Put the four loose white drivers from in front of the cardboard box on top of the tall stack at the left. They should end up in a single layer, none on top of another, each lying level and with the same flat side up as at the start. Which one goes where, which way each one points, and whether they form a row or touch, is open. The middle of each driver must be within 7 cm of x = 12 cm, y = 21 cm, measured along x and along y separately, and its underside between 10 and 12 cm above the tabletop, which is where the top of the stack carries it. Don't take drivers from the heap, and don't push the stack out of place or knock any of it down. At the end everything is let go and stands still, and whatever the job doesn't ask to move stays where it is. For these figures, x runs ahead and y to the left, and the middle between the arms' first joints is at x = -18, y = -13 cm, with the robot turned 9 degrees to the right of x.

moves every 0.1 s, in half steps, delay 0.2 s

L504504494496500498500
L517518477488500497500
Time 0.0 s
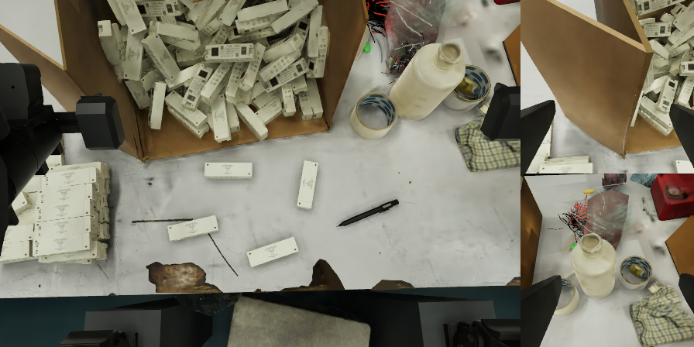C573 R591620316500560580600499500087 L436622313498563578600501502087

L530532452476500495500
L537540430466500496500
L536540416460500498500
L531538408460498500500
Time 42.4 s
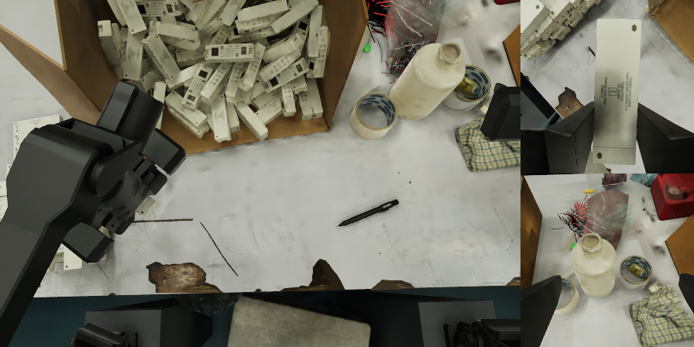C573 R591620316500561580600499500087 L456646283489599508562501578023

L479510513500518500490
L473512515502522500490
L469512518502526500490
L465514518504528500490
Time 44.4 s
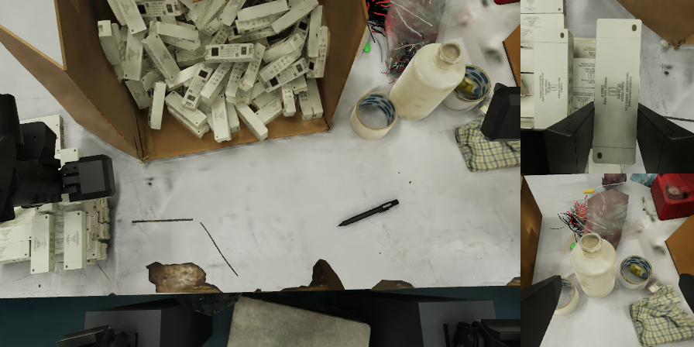C573 R591620316500561580600499500087 L424657291495597524599502514023

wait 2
L500512500
L498524500
L498530500498502500490
L500528500
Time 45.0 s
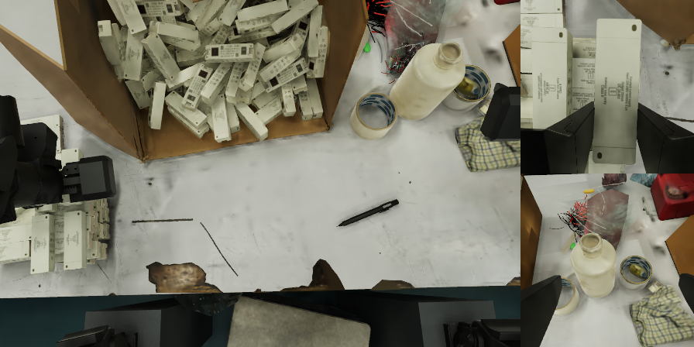C573 R591620316500561580600499500087 L424659291495597524599501513023

L500522500
L500516500
L500508500500500500517
L500502498500500500517
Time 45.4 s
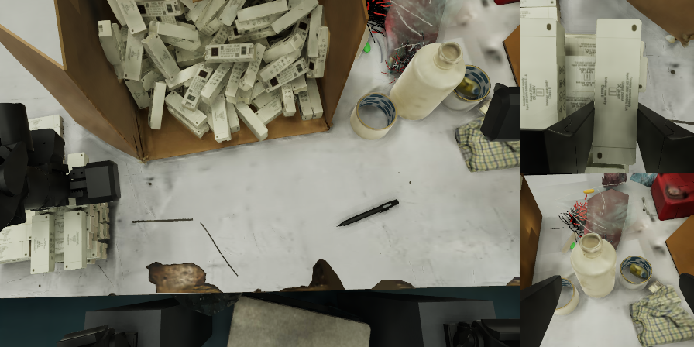C573 R591620316500561580600499500087 L424663291496597524599502512023

L500502498500500500514
hold
hold
hold
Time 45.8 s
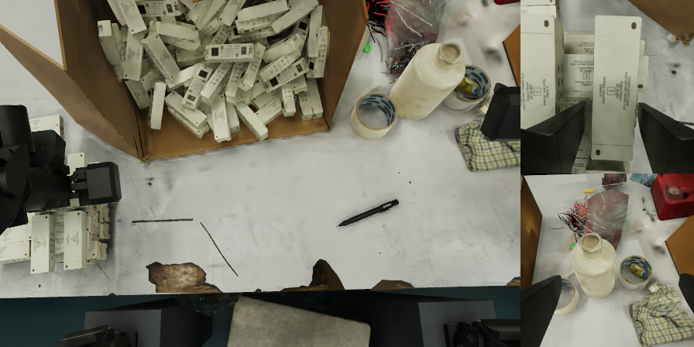C573 R591620316500561580600499500087 L424664291496597524599501512038

hold
L500466500
L500432500
L493414474502500500527
L485420445500500500527
L483440439500500500520
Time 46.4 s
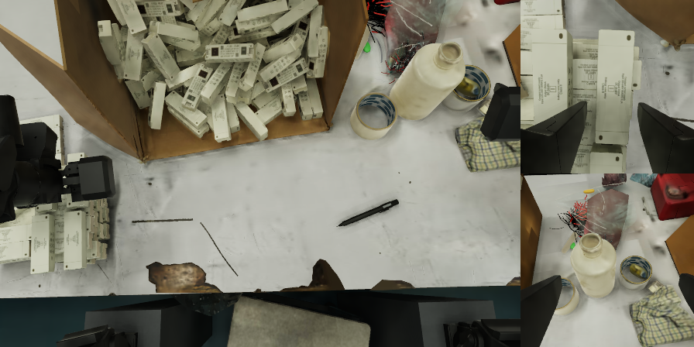C573 R591620316500561580600499500087 L423653290496597524599501513052

L487456447
L488464451500500500510
L488464451500500500506
L493478470
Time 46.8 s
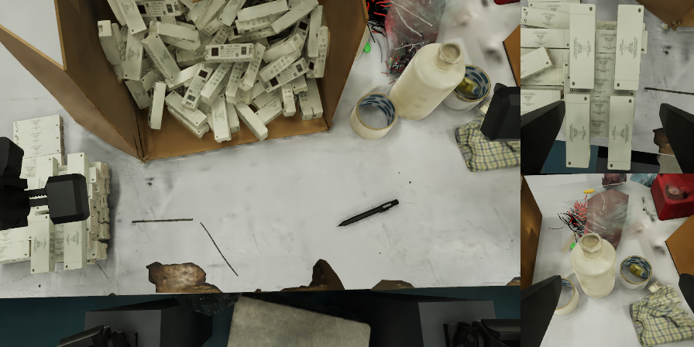C573 R591620316500561580600499500087 L420643278496597524599501513074

L498492492
hold
hold
hold
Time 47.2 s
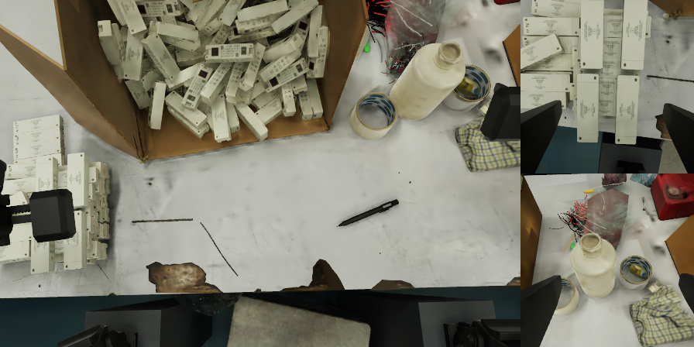C573 R591620316500561580600499500087 L419640275496597524599501512077

hold
hold
hold
hold
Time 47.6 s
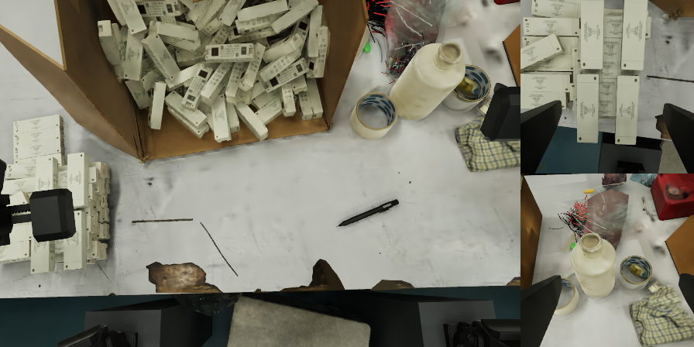C573 R591620316500561580600499500087 L419640275496597524599501512077

hold
hold
hold
hold
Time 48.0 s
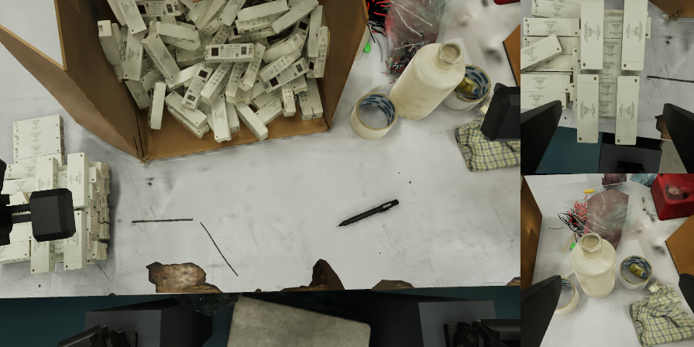C573 R591620316500561580600499500087 L419640275496597524599501512077

hold
hold
hold
hold
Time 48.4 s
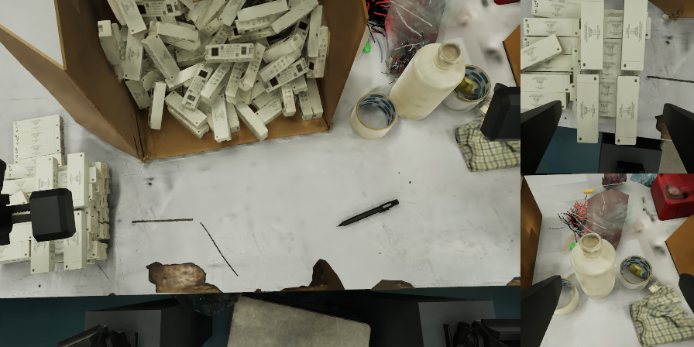C573 R591620316500561580600499500087 L419640275496597524599501512077

done
